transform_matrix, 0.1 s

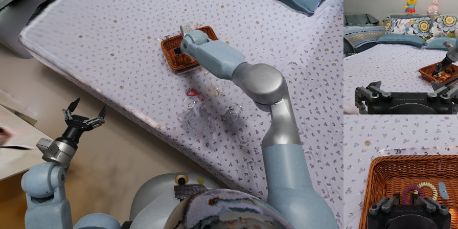R 784 -23 38, 50 16 -85, 31 -95 0, 22. L 419 318 264, 92 -29 -26, -29 -96 3, 104. Camera 123 46 926, 33 -2 -94, -5 -100 0
right matrix: 0.810 0.310 0.498 0.784 0.264 -0.951 0.163 -0.023 0.524 -0.001 -0.852 0.038; gripper: 0.022
left matrix: 0.259 -0.293 0.920 0.419 -0.051 -0.956 -0.290 0.318 0.965 0.029 -0.262 0.264; gripper: 0.104

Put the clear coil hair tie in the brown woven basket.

right matrix: 0.810 0.311 0.498 0.784 0.264 -0.950 0.164 -0.022 0.524 -0.001 -0.852 0.040
